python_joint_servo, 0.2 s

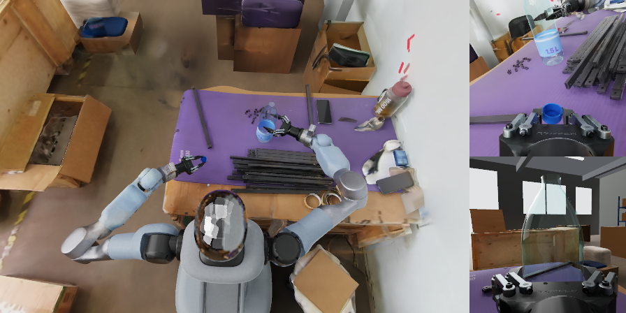R joints -149 -37 89 63 105 28 -58, 653 -187 172, 42 91 0, 91 -42 0, 88. L joints 67 -20 -25 -125 -38 17 24, 448 130 94, 58 -69 -43, -82 -49 -31, 31. Camera -109 -27 1234, 45 0 -89, 4 -100 2
right.servo_j([-2.599, -0.652, 1.560, 1.095, 1.839, 0.481, -1.013])
right.gripper.move(0.088)
left.servo_j([1.168, -0.354, -0.433, -2.181, -0.669, 0.302, 0.423])
left.gripper.move(0.031)

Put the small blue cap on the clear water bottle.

right.gripper.move(0.046)
left.servo_j([1.107, -0.359, -0.403, -2.217, -0.561, 0.245, 0.405])
left.gripper.move(0.000)
